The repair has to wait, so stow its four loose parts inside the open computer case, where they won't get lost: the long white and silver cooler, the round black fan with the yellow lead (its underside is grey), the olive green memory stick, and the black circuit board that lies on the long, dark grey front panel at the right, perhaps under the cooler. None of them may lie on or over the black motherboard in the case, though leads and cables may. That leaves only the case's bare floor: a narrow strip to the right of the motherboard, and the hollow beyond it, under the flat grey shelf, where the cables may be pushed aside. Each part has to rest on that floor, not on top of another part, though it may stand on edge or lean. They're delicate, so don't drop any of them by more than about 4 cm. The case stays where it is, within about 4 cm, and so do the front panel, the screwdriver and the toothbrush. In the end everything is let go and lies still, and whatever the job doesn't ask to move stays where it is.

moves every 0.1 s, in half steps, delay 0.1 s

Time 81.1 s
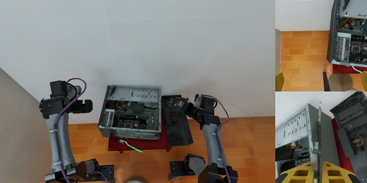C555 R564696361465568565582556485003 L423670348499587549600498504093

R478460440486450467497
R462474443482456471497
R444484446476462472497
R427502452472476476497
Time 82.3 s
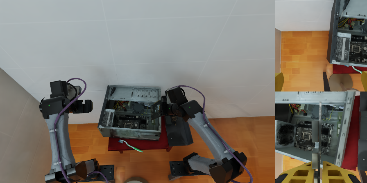C555 R527694353468587538594533504003 L423670348499587549600498504093

R482566495476518470497
R488572495478516470497
R490578495478514468497
R500558496484512475497
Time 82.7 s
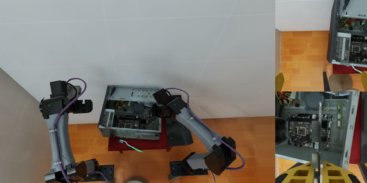C555 R521703352477592531597525498003 L423670348499587549600498504093

R502562498486510475497
R504564498488510475497
R500576498486508475497
R506570494488506475497
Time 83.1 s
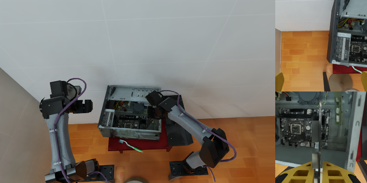C555 R517712353483595525598518495003 L423670348499587549600498504093

R519564491490506477497
R525554490494506479497
R527552490493506481497
R527552488494504479497
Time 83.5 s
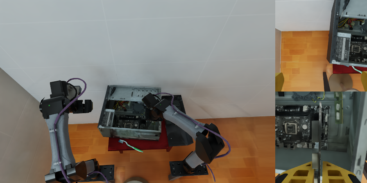C555 R517718352485596524598517494003 L423670348499587549600498504093

R527548488494504479497
R527544488493502481497
R527542490493504481497
R527540490493504481497
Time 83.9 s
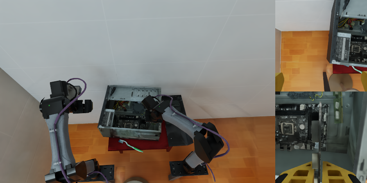C555 R517721352486596524599516493003 L423670348499587549600498504093

R527540488494502479497
R529536488494502479497
R529532486493502481497
R529528488493502481497
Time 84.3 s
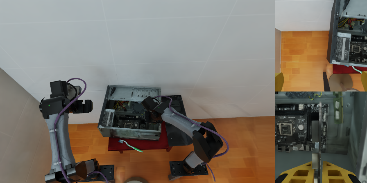C555 R516723352486596524599516493003 L423670348499587549600498504093

R529524488493502481497
R529522488493502481497
R529522486493502481497
R527522486491502481497
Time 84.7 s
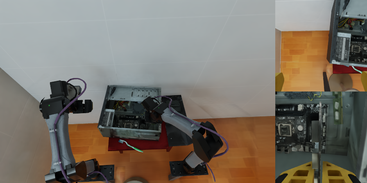C555 R517724353488596525599514493003 L423670348499587549600498504093

R523518484491502485497
R519510485493502489497
R513502489494502494497
R507500492
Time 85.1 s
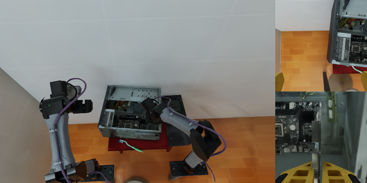C555 R519727351494597523599508492003 L423670348499587549600498504093

R502498496
hold
hold
R498498502
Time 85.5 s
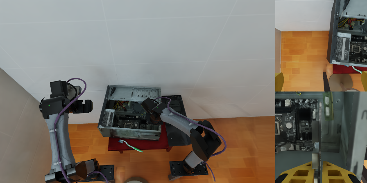C555 R520727351495598521599507491003 L423670348499587549600498504093

R496496504
R496496504
R496496504
R496496504
R496496504
R496496504
R496498502
R496498502
R498498502
R498498502
R498498502
R498506500
R498516496502498504497
R498524494
R501532490
R499528490
R499524492
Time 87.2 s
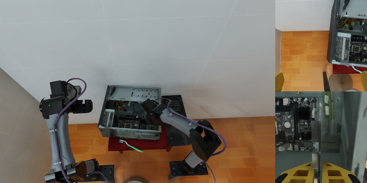C555 R521729350495598521599507492003 L423670348499587549600498504093

R497524492
R498522494
R501522492
R501524492
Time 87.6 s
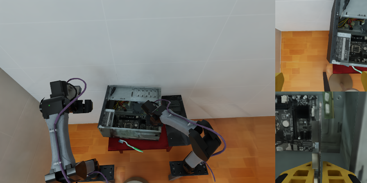C555 R520731349495598521599507492003 L423670348499587549600498504093

R501522492
R501518492
R498512496
R498512496
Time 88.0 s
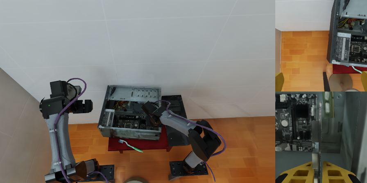C555 R520732349495598521599507492003 L423670348499587549600498504093

R500512494
R502512494
R502510494
R500506496
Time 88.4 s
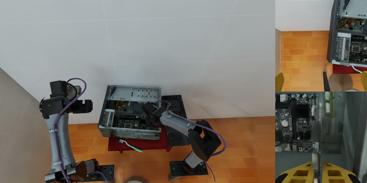C555 R520733349494597522599508492003 L423670348499587549600498504093

R500506496
R500506496
R500506496
R500506496500500502514
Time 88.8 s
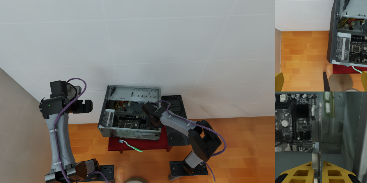C555 R520733349494597522599508492004 L423670348499587549600498504093

R500506496500500502506
R500506496
R502500496
hold
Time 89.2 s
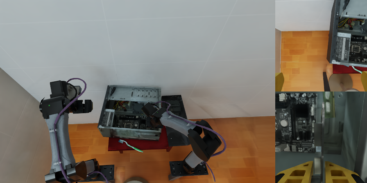C555 R520734348494597522599508492008 L423670348499587549600498504093

R500496498
R500496498
R506492494
R513486489
R521476486
R531468484
R546442481
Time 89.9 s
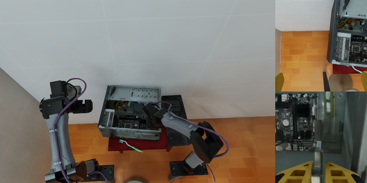C555 R521731348491597524599511492008 L423670348499587549600498504093

R560420474494498496500
R584404472501498490512
R598394471507496486512
R613394470511496481516
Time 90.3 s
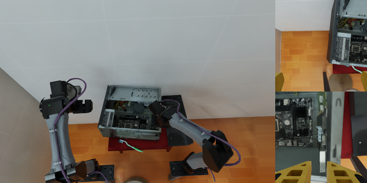C555 R529718345490596527599513491020 L423670348499587549600498504093

R624398471514496475510
R632402474516498471515
R634402472516496469510
R598432477510494475505
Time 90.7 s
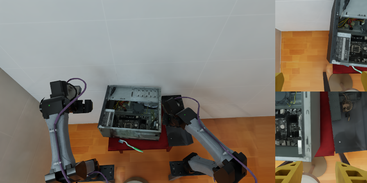C555 R547703342496593537599509489039 L423670348499587549600498504093

R559462482504492478500
R529490488497492482500
R520496495497494486500
R518494499499498488500
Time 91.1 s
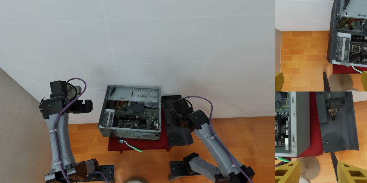C555 R552699340499592539599505491039 L423670348499587549600498504093

R516494499499498488500
R512494501499498490500
R510494503500500494500
R506496502
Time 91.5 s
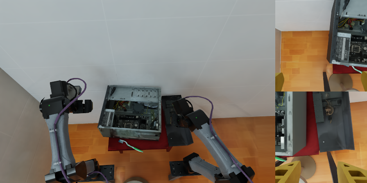C555 R554698339502592539600501492039 L423670348499587549600498504093

hold
hold
hold
hold
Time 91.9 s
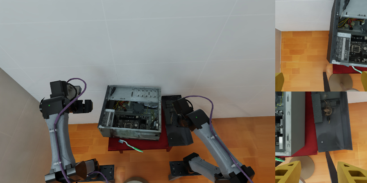C555 R554698339503592539600500492039 L423670348499587549600498504093

hold
hold
hold
hold
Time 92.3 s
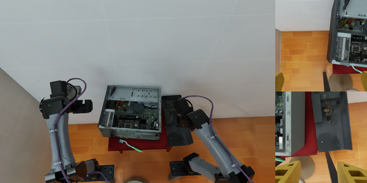C555 R554698339503592539600500492039 L423670348499587549600498504093

hold
hold
hold
hold
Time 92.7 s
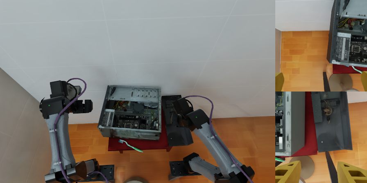C555 R554698339503592539600500492039 L423670348499587549600498504093

hold
hold
hold
hold
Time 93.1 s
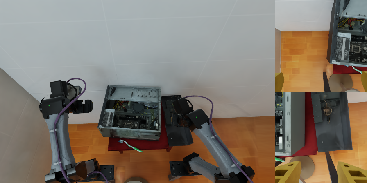C555 R554698339503592539600500492039 L423670348499587549600498504093

done
